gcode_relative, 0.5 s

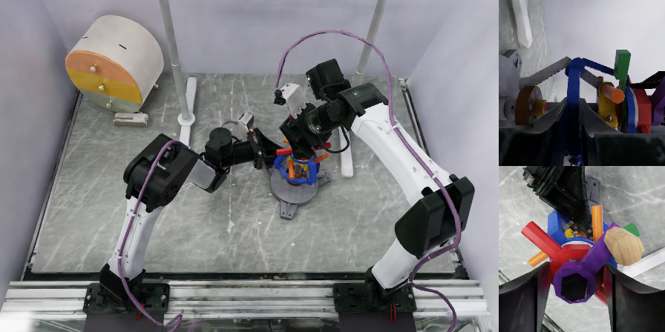R 323 -119 213, 28 40 -87, 82 -58 0, 56. L 354 -93 122, 27 -96 2, -1 1 100, 12. Camera -175 42 954, 51 -4 -86, -1 -100 4

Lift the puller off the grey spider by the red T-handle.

T1 G91 G1 X-1.7 Y-0.3 Z0.0 A-0.1 B0.4 C0.5 S15.5
T2 G91 G1 X0.0 Y0.0 Z0.0 A0.0 B0.0 C0.0 S27.7
